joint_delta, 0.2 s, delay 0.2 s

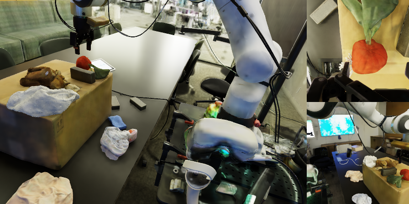R joints -18 42 11 -73 -7 116 -7, 727 -130 367, -1 0 -100, 1 100 0, 88. Camera 177 666 688, 17 -84 -51, -94 -29 16

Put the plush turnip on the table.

R505551493494491563505500
